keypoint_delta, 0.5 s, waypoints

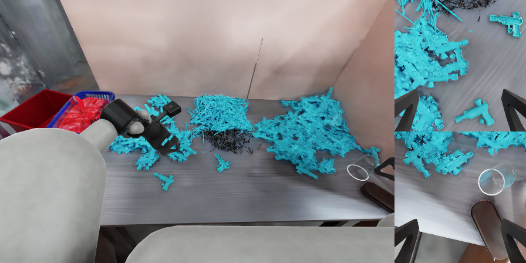R 549 464 307, -12 88 46, 97 0 25, 89. L -95 495 436, 41 85 33, 64 0 -77, 89. Base. Camera 642, 0 72 69, 100 0 0

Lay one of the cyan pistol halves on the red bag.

R500500500 L500500500 B522502500
